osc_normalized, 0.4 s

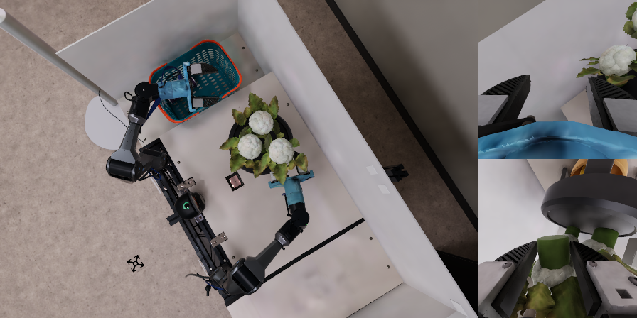R 445 5 394, 37 85 -38, -92 27 -30, 59. L 351 344 498, 92 -32 -21, -38 -81 -45, 77. Camera 226 -17 1597, 6 9 -99, 86 -51 0

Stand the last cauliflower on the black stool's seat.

[0.012, 0.101, -0.072, 0.122, 0.139, 0.002, 0.64, 0.000, 0.000, 0.000, 0.000, 0.000, 0.000, -0.61]
